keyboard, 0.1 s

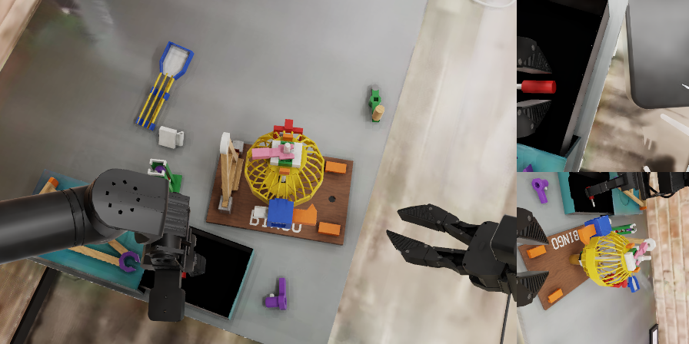R 224 832 202, -70 57 43, 53 0 85, 34. L -140 990 164, 0 100 -1, -100 0 6, 34. Camera 1013, 0 94 33, 100 0 0

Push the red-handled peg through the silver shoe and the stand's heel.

-
